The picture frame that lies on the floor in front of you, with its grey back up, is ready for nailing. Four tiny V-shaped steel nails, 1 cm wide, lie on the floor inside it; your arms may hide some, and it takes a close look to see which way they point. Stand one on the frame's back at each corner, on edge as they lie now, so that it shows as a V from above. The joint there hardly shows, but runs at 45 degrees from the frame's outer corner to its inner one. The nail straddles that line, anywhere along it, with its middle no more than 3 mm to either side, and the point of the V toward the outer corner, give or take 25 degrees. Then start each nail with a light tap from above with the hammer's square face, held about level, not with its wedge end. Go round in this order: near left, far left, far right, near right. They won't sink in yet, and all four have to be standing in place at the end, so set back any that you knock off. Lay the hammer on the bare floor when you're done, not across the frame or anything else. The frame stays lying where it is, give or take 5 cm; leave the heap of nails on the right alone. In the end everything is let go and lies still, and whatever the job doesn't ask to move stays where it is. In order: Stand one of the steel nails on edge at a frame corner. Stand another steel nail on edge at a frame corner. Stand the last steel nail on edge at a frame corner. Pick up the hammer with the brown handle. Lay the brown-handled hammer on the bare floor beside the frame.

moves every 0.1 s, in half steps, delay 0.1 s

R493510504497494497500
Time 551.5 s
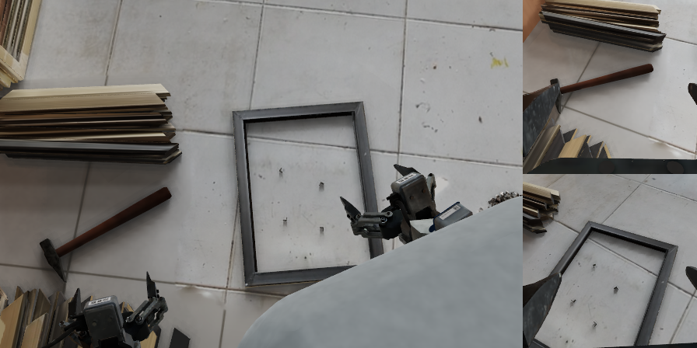C573 R542740327457561566584502553101e623663209 L445740287480558579597498526102e482663146

R488520507491486494500
R471538520482472488486
R460556528476460480486
R448570543476446472474e537568704
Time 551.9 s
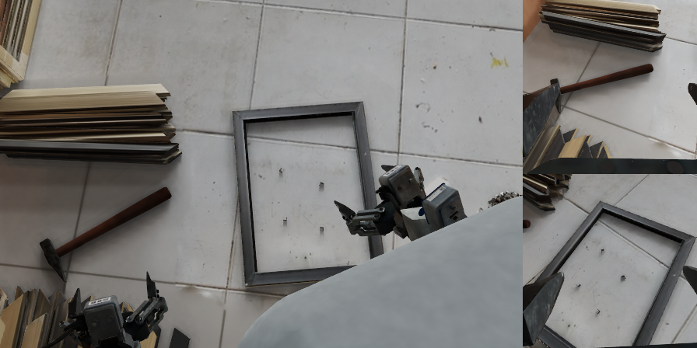C573 R538747328453571552576503565094e627667223 L445740287480558579597498526102e482663146

R442586546472438462482e565514828
R437596555476434453472
R451610558481424442480e433378959
R463628559484418430472e328358924
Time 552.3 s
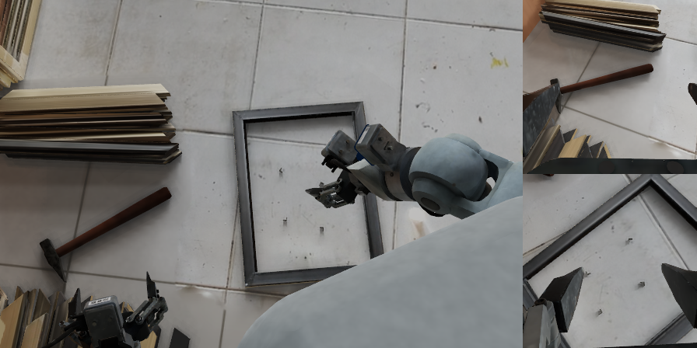C573 R521760333453586520546505588063e632671275 L445740287480558579597498526102e482663146

R488646585490410415481e229334898
R517646619504410408478e189336836
R539640655515410405487e160346766
R564606688526426416489e199360691
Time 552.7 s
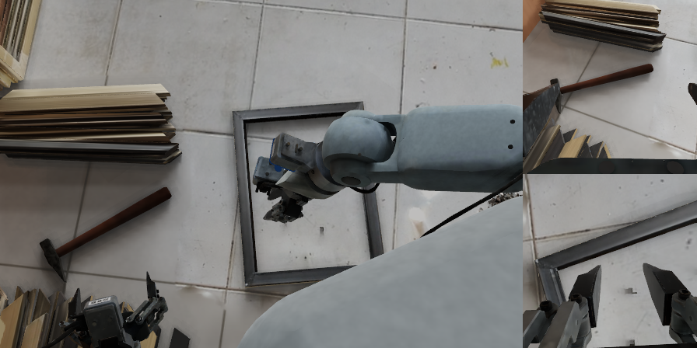C573 R503777322467594491511513599034e608663317 L445740287480558579597498526102e482663146

R566566705533444432494e255382620
R549520672530472460500e359422557
R521498585515494487500
R515504506
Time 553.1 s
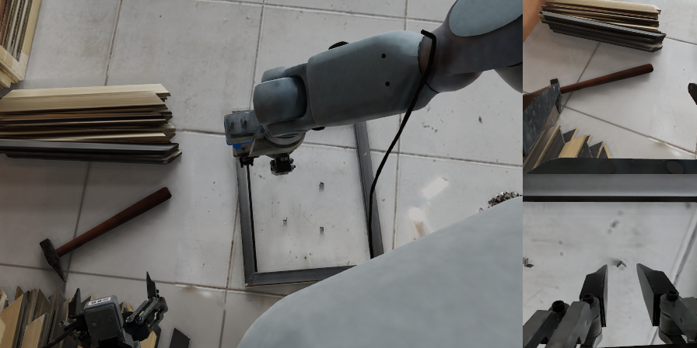C573 R509788347501600500484500599026e571648338 L445740287480558579597498526102e482663146

R503502495
hold
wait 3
R500506500
R500514500
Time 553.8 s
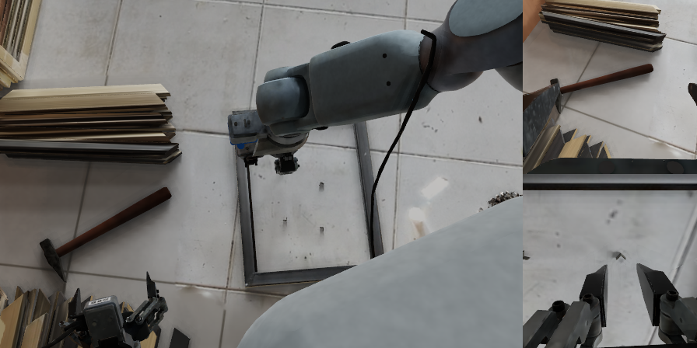C573 R510788347502600500484500599026e571648338 L445740287480558579597498526102e482663146

R502524500500502500500
R504530501e474504498
R504526501e469498499
R504518509
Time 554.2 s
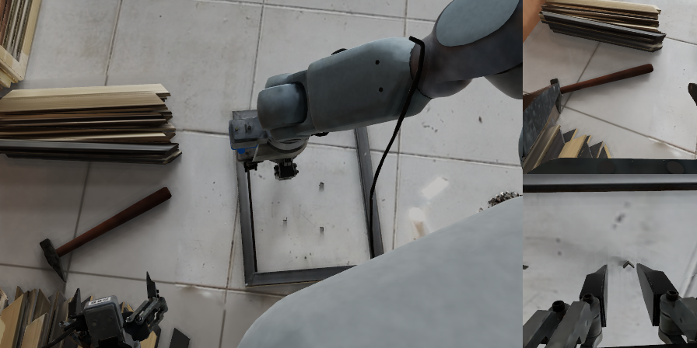C573 R510793346501600499485501599026e568649337 L445740287480558579597498526102e482663146

R503506515502502500474
R500502508502502500474
R501500504500500500484
R502500500500500500492
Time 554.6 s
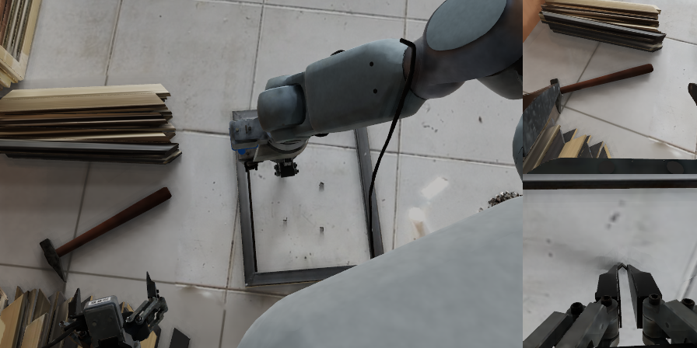C573 R510795347502600500485500599009e566649337 L445740287480558579597498526102e482663146

R501500502500500500492
R501500502500500500492
R501488502
R501478502
R499472504e492466515
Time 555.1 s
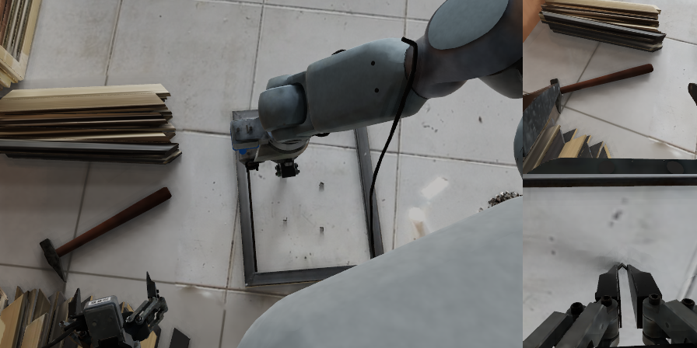C573 R511794347502600499485501599009e566649337 L445740287480558579597498526102e482663146

R495470503e488460516
R497480503
R498492500
hold
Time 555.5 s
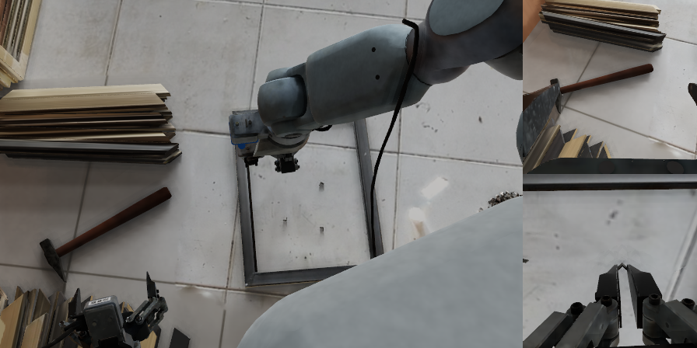C573 R510789347501600500485501599009e566644339 L445740287480558579597498526102e482663146

hold
hold
R496498491500496500504
R493498478500490500500
R484498447500480500500
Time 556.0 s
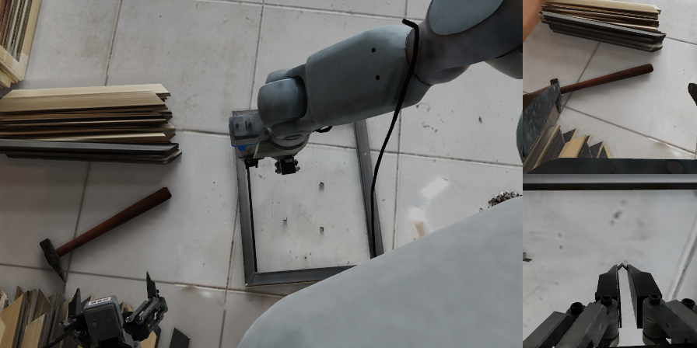C573 R510789346502600500483501599009e565643339 L445740287480558579597498526102e482663146

R477498423500470500500e463486501
R470498392500460500500e449486498
R471496382500456500500
R470496369498452500500
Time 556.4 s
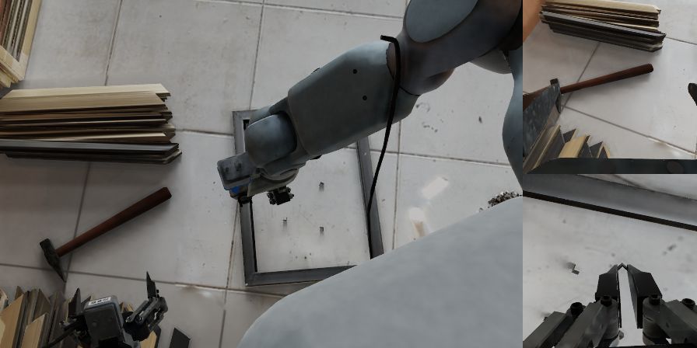C573 R505789330501600501462499592009e558641339 L445740287480558579597498526102e482663146

R468496369498452500500
R467498379498456500500
R472498386498458500500
R481504409500466498500
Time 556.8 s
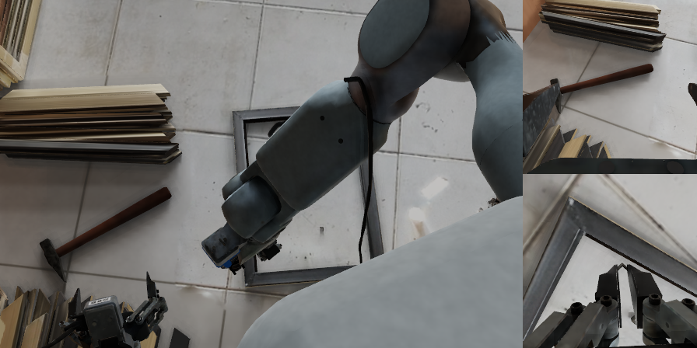C573 R498788306501600501434500575009e546642336 L445740287480558579597498526102e482663146

R487510425500474498500
R494514457500484500500e489524485
R499514477498494500500
R499512494
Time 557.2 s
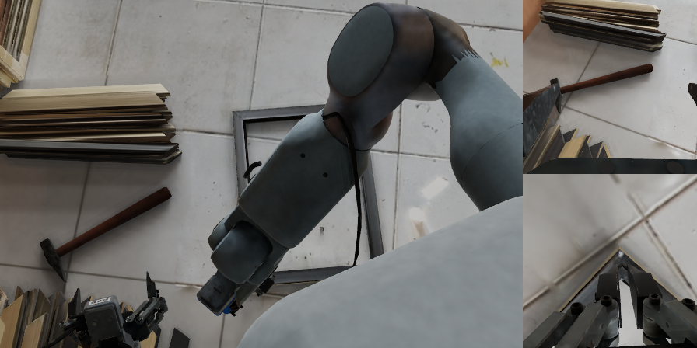C573 R496790293501600501423500563009e539645332 L445740287480558579597498526102e482663146

R498508500
R499504496
R499502494
R499502496
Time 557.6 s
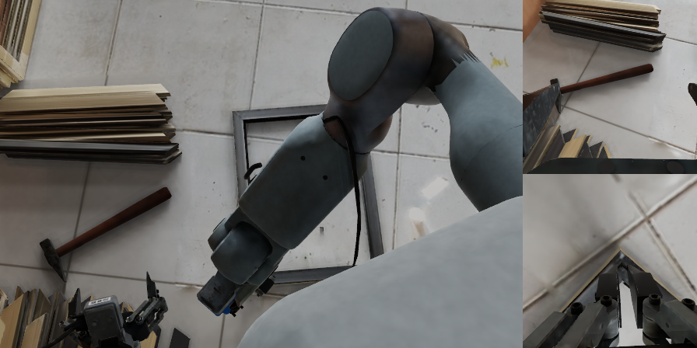C573 R496791294501600502423500564009e539647331 L445740287480558579597498526102e482663146

R499502496
R499502496
hold
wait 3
R500500500500500500514
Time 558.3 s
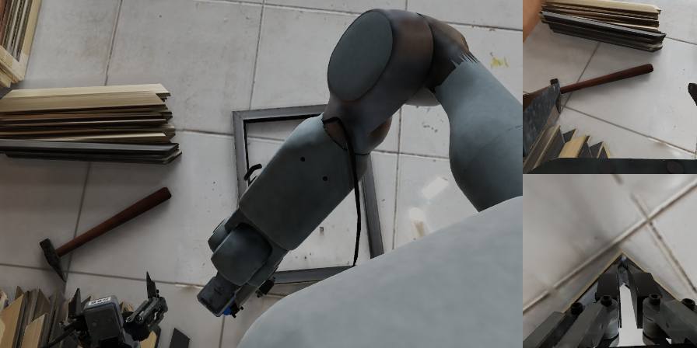C573 R496791293501600501423500563009e539647331 L445740287480558579597498526102e482663146

hold
R500500500500500500514
R500498500500500500506
hold
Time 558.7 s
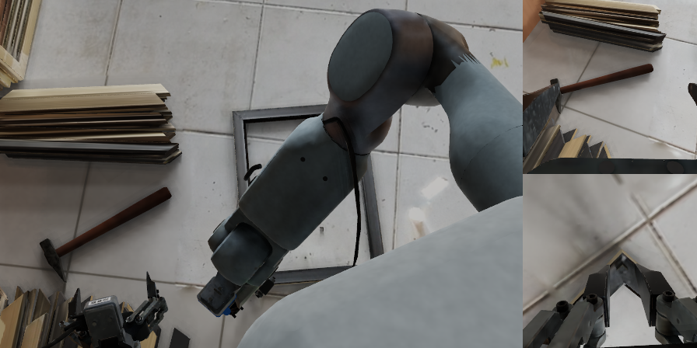C573 R496791293501600501423500563023e539647331 L445740287480558579597498526102e482663146

hold
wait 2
R500496500
R500490500
R501484504
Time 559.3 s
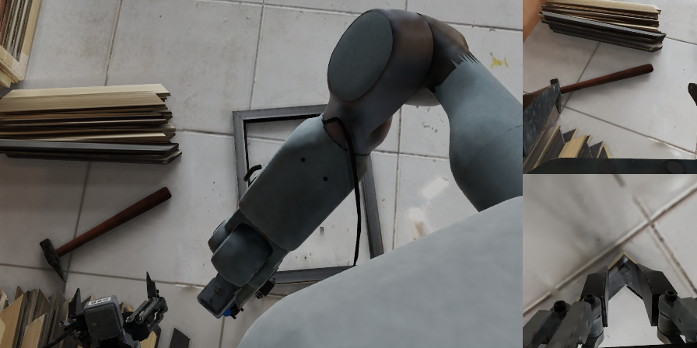C573 R496791292501600501423500563025e539647331 L445740287480558579597498526102e482663146

R502482507
R522490520505498497500
R540498532508498494500
R566504551513496489500
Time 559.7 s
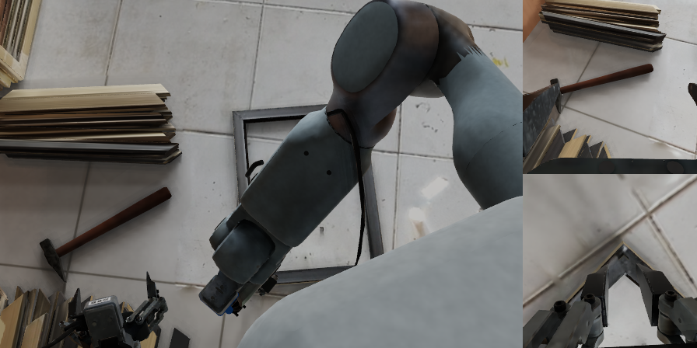C573 R498788294503600502422500563025e540644333 L445740287480558579597498526102e482663146

R581504565515494487500
R592504571517494488500
R597504575518494486500
R589504565516494485500
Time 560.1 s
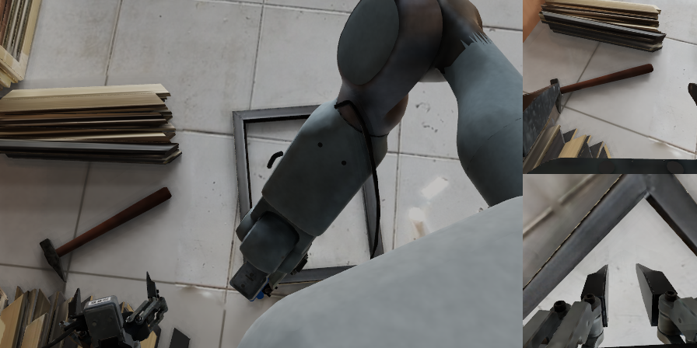C573 R514789307510599513420500560025e541640334 L445740287480558579597498526102e482663146

R576504559515494489500
R554502542512496493500
R541502528508498494500
R517500514
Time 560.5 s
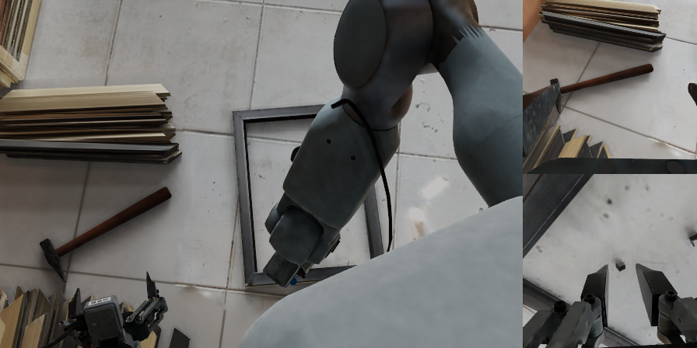C573 R527790316517596522419501558025e539637335 L445740287480558579597498526102e482663146

R506500510
R501498506
R501498504
R501500504
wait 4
R500504502500518500500
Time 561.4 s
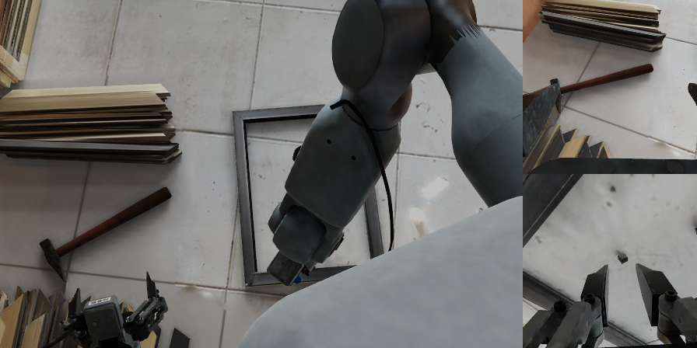C573 R529790318518596523418501557025e538637335 L445740287480558579597498526102e482663146

R501508504500536500500
R497516505501542502500
R495522503501542502500
R498520500500524500500
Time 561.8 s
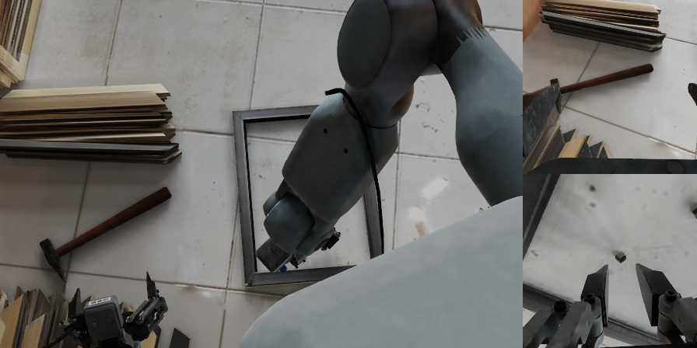C573 R529792319522596519434500575025e540639335 L445740287480558579597498526102e482663146

R496516501500506500500
R499508496498502500475
R500504492498500501475
R499502494500500500485
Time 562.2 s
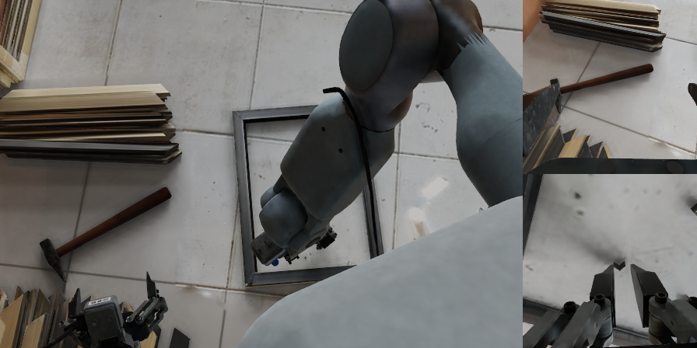C573 R529794320523596518440500580012e541641334 L445740287480558579597498526102e482663146

R499502496500500500492
R499502494498500500492
R499502494498500500492
R499490494
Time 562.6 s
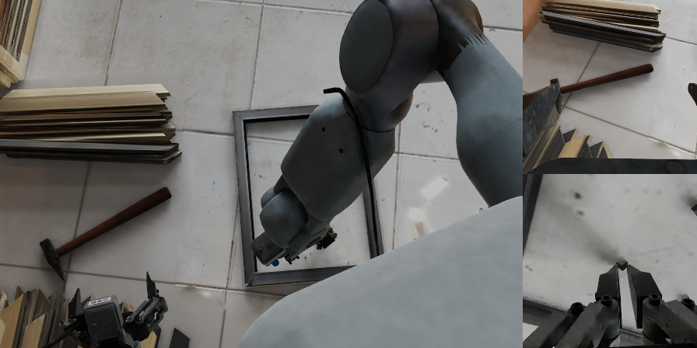C573 R529794320524596518440500580009e541641334 L445740287480558579597498526102e482663146

R499480496
R498472500
R499470506
R501480504
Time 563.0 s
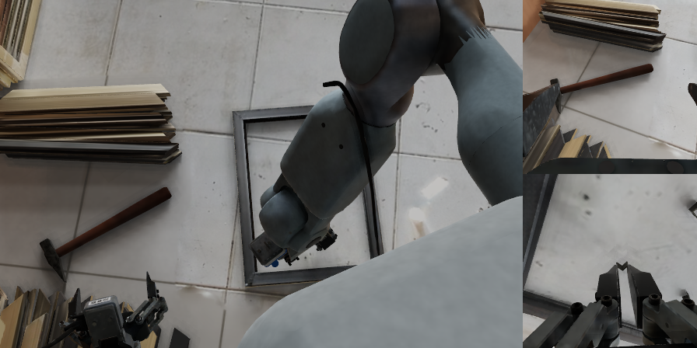C573 R528791318523596517440501580009e541638335 L445740287480558579597498526102e482663146

R503492503
R503498503
R503498505
R503498505
R501498504
hold
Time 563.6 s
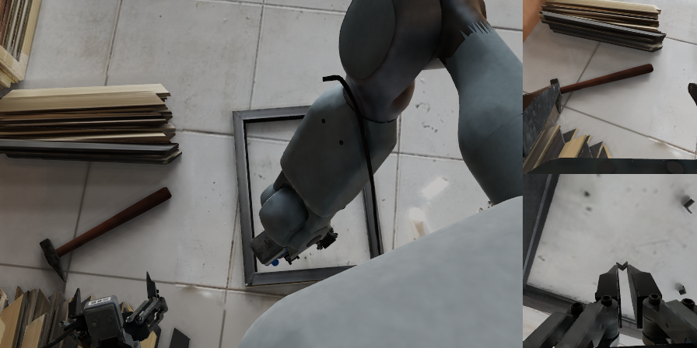C573 R529789318523596517440501580009e540636336 L445740287480558579597498526102e482663146

hold
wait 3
R494500507500494500504
R490500516500486500500
R475498537501470502500
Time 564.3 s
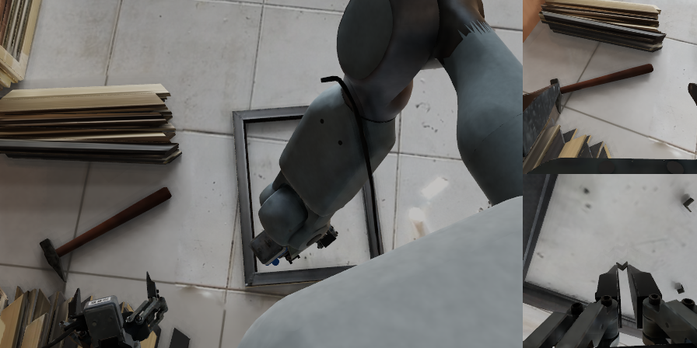C573 R529789319524596517438501579009e540636336 L445740287480558579597498526102e482663146

R465498551502458500500
R453498569500444500500
R442498579500434500500
R434496593502424500500
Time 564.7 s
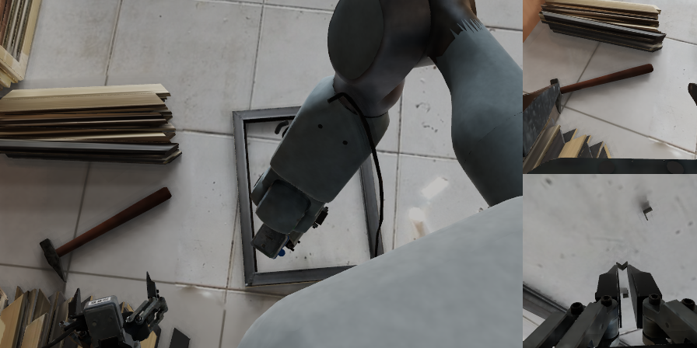C573 R520789330515596524413501550009e537634335 L445740287480558579597498526102e482663146

R431496599502418500500
R433496607502416500500e509492506
R431496609502416500500
R437496608502420499500
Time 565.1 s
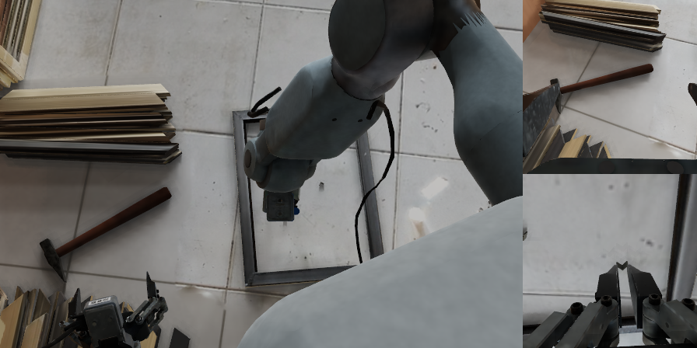C573 R505789349497596528401500489009e537632336 L445740287480558579597498526102e482663146

R436494604502422499500e506508501
R441496591502432500500
R452500579501442502500
R465506559502454500500
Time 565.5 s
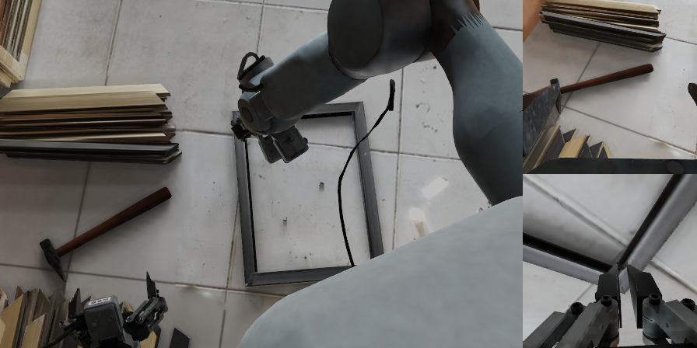C573 R493787367482596523421500439009e538633335 L445740287480558579597498526102e482663146

R474510549502466500500
R484514525500482500500e519538496
R493514511500494500500e523532497
R498514500
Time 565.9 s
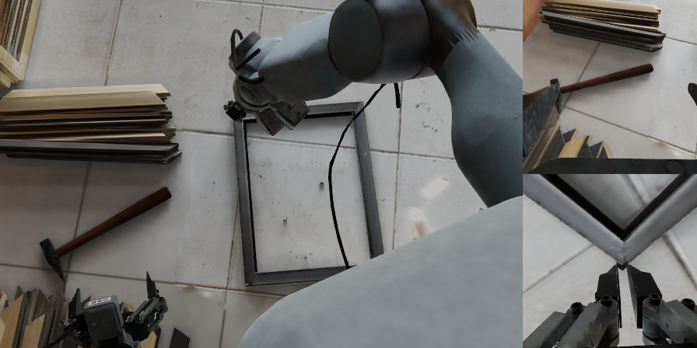C573 R488789376478595520437501423009e539639334 L445740287480558579597498526102e482663146

R501512496
R501506496
R501504496e514510501
R501504494e514508503
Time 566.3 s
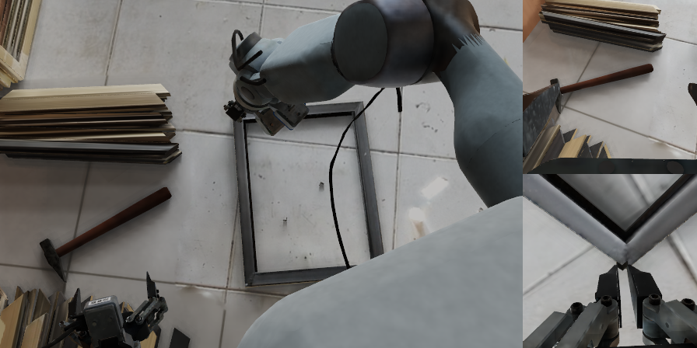C573 R488790376478595520437501423009e540641334 L445740287480558579597498526102e482663146

R503504495
R503504495
R501504496
R499502496
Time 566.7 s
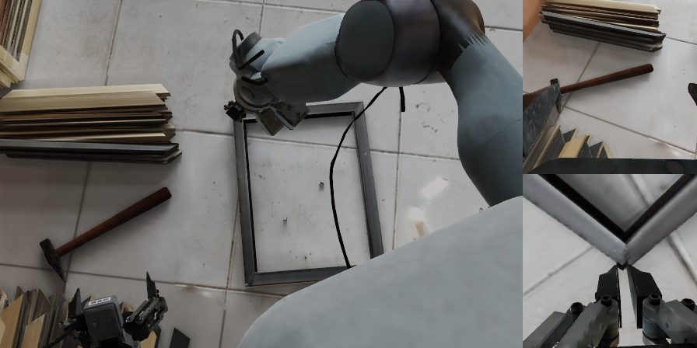C573 R488790376478595520436501423009e542642334 L445740287480558579597498526102e482663146

hold
hold
hold
hold
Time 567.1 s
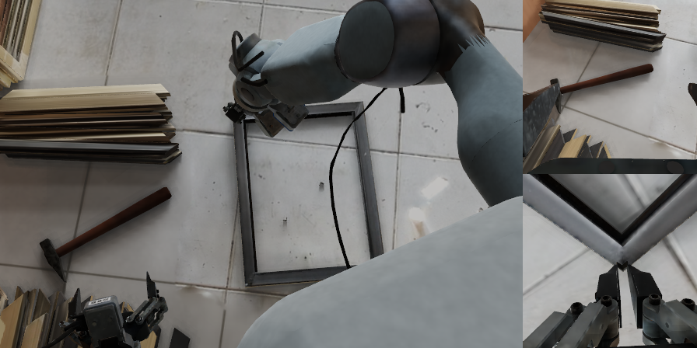C573 R488791375478595519436501423009e542642334 L445740287480558579597498526102e482663146

hold
R501502502
hold
R500502500500500500514
Re522514503
R500502498500500500514e528516505
R499502498498502501506
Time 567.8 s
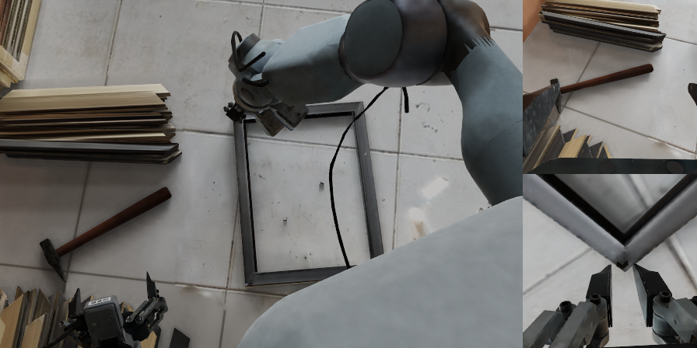C573 R488791376478596520437501422021e543643334 L445740287480558579597498526102e482663146

hold
R501498504
hold
hold
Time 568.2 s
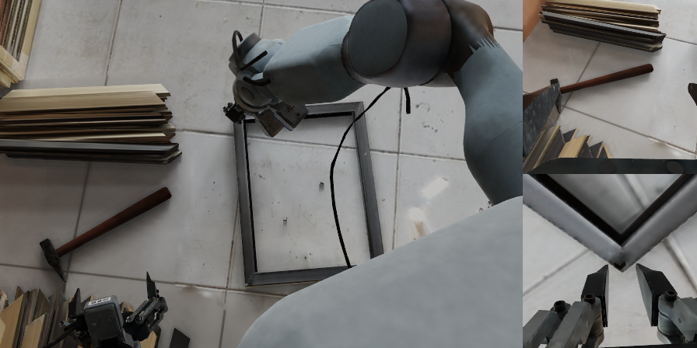C573 R488791376477596519437500423025e545644335 L445740287480558579597498526102e482663146

hold
hold
hold
hold
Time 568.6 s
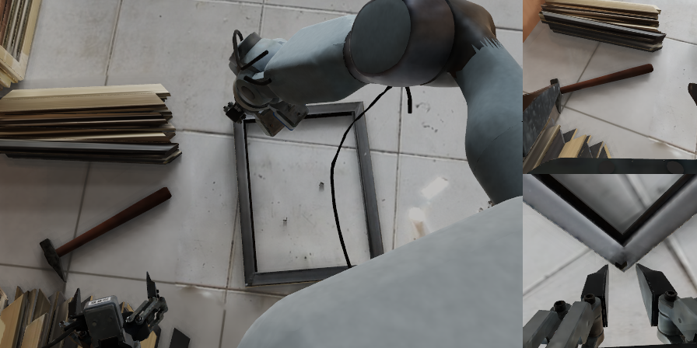C573 R488791376478596519437500423025e545644335 L445740287480558579597498526102e482663146

hold
R500502498
R502502499
R502502499
R502502499e522510503
R500502498500500500494e520510503
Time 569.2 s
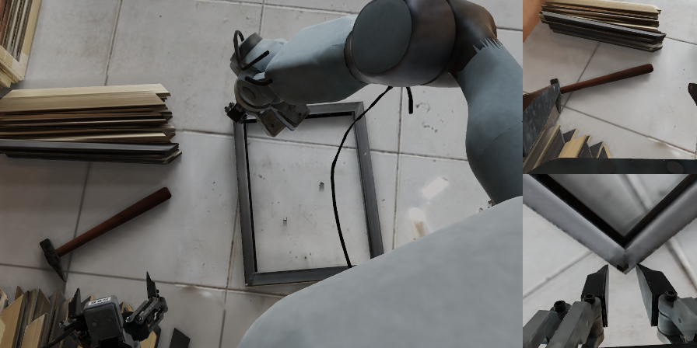C573 R489791376478596519437501422025e546644335 L445740287480558579597498526102e482663146

R499502496500502502494
R497500497500500500488
R499500498500500500489
R498500500500500500490
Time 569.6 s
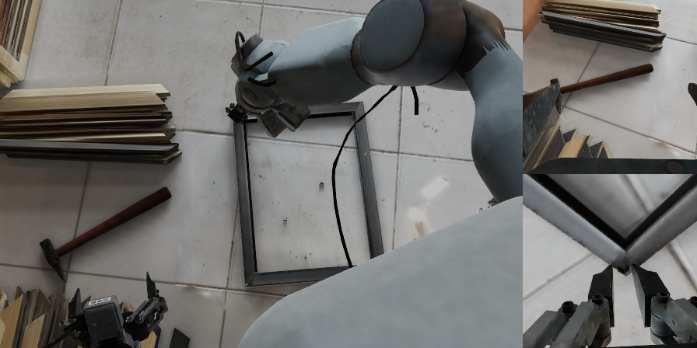C573 R489791376478596519437501423015e548645335 L445740287480558579597498526102e482663146

R498500500500500500493
R498500500500500500494
R498500500500500500495
R500500500500500500495
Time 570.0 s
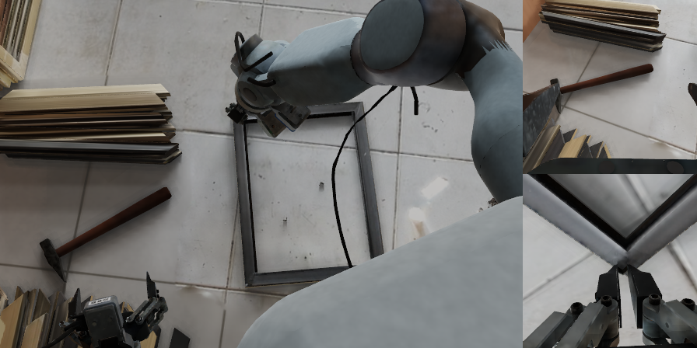C573 R489791375478596519437501423009e548645335 L445740287480558579597498526102e482663146

R500496500500500500504
R500494500
R500492500
R501492504e519504505
R499494504e522508503
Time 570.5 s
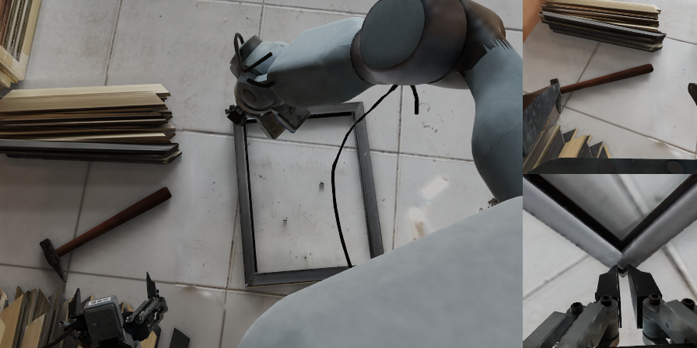C573 R489791375478596519437501422009e548645335 L445740287480558579597498526102e482663146

R497500497
R498504493
hold
R500502500
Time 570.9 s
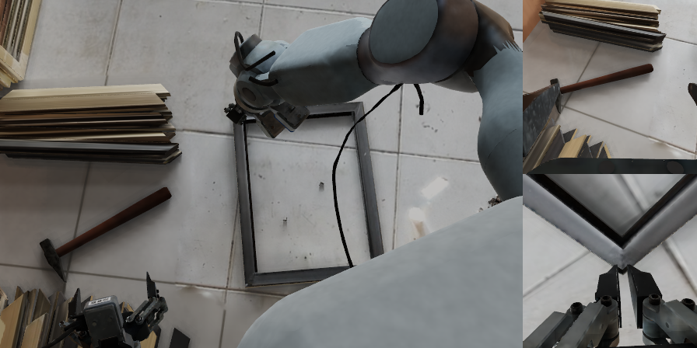C573 R488790375478596519437501423009e551646335 L445740287480558579597498526102e482663146

R500504500e517516498
Re517514498
hold
R503500505
